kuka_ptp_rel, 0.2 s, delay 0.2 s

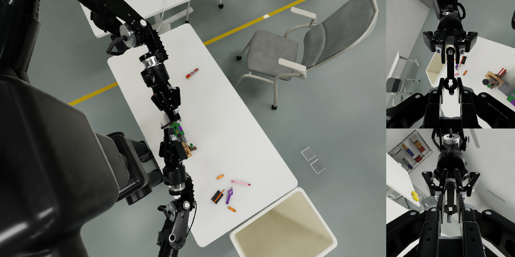R joints 10 -30 33 90 -31 42 31, 259 -14 366, 33 90 29, 51 -43 74, 21. L joints -100 41 28 -100 -17 -32 6, 296 24 363, -3 -87 -49, -52 44 -74, 24. Camera 280 -142 846, 11 21 -97, 89 -46 0

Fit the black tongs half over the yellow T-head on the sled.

R: PTP_REL {A1 -4.92, A2 -1.79, A3 2.71, A4 1.64, A5 1.10, A6 -1.70, A7 -0.92}
R: GRIP(20.7)
L: PTP_REL {A1 -0.66, A2 -0.38, A3 0.15, A4 0.00, A5 0.91, A6 0.52, A7 0.68}
L: GRIP(11.3)
